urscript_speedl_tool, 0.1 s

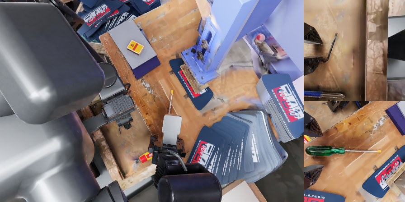R 50 897 94, 6 91 40, 99 0 -14, 57. L -106 1040 181, -1 100 1, -46 -1 89, 25. Camera 957, 0 97 24, 100 0 0

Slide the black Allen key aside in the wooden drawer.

speedl(in_tool([0.000, 0.000, 0.000, 0.00, 0.00, 0.00]), a=5) # right
rq_move(113) # right
speedl(in_tool([0.007, -0.003, 0.022, 0.00, 0.00, 0.00]), a=5) # left
rq_move(193) # left
